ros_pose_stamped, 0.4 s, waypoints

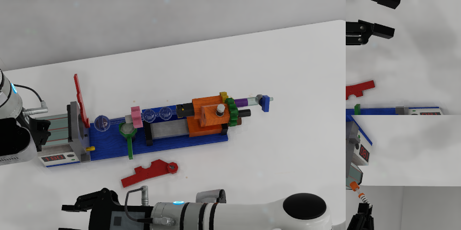R 251 184 214, 24 91 -34, -97 22 -11, 25. L 400 255 167, 1 0 -100, -1 100 0, 8. Camera 110 55 785, 45 -7 -89, -15 -99 0
right_pose: {position: {x: 0.2511, y: 0.1839, z: 0.2137}, orientation: {x: -0.536, y: 0.617, z: 0.322, w: 0.478}}
right_gripper: {position: 0.0252}
left_pose: {position: {x: 0.4000, y: 0.2545, z: 0.1672}, orientation: {x: -0.006, y: 1.000, z: 0.002, w: 0.004}}
left_gripper: {position: 0.0080}

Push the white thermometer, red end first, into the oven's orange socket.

right_pose: {position: {x: 0.2512, y: 0.1839, z: 0.2137}, orientation: {x: -0.535, y: 0.617, z: 0.323, w: 0.477}}
right_gripper: {position: 0.0256}
left_pose: {position: {x: 0.4087, y: 0.2540, z: 0.1598}, orientation: {x: -0.002, y: 1.000, z: 0.003, w: 0.006}}
left_gripper: {position: 0.0000}
